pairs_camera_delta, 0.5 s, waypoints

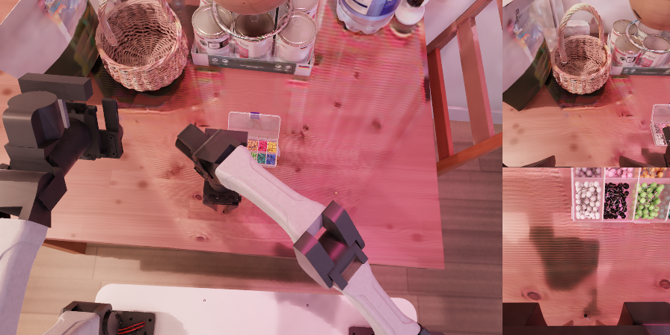R -65 93 922, -1 31 95, 100 8 -2, 26. L -273 -65 729, 6 -55 83, 100 8 -2, 74. Camera 933, 1 -31 -95

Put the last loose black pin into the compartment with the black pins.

R: position x=+1 y=+9 z=+12 rotation rx=-1.2 ry=+0.8 rz=-1.0 grip=-1 | L: position x=+0 y=+0 z=+0 rotation rx=-0.1 ry=+0.0 rz=+0.0
